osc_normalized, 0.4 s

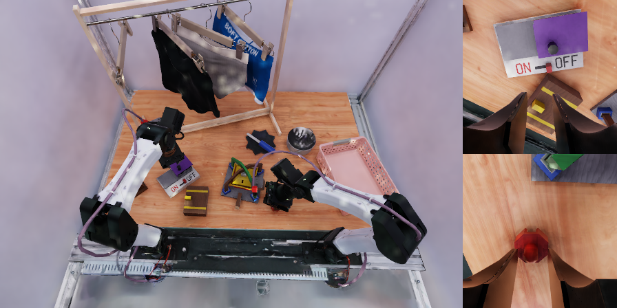R 169 -115 38, 8 42 -90, 99 -16 1, 30. L 265 266 173, 35 23 -91, 54 -84 0, 26. Camera -165 40 956, 51 2 -86, 2 -100 -1

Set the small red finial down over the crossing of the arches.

[-0.005, -0.002, -0.004, -0.001, 0.001, 0.000, 0.31, 0.000, 0.000, 0.000, 0.000, 0.000, 0.000, 0.40]
